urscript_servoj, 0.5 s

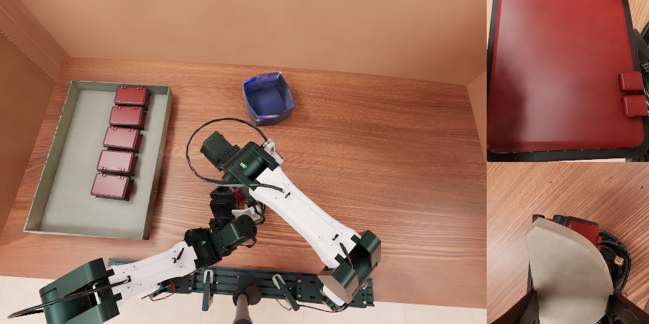R joints 51 108 105 -81 15 95, 274 9 191, 25 -10 -96, -70 -71 -11, 45. L joints -60 74 26 2 -48 39, 253 64 111, 87 -2 -49, -48 -22 -85, 72. Camera 74 20 893, 33 1 -94, 7 -100 1
servoj([0.8900, 1.8891, 1.8275, -1.4146, 0.2539, 1.6500]) # right
rq_move(130) # right
servoj([-1.0466, 1.2980, 0.4615, 0.0292, -0.8352, 0.6756]) # left
rq_move(53) # left

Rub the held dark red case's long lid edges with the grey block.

servoj([0.7187, 1.6904, 1.6772, -1.3241, 0.2335, 1.6663]) # right
rq_move(255) # right
servoj([-0.8819, 1.1974, 0.5447, -0.1782, -0.4535, 0.4614]) # left
rq_move(168) # left
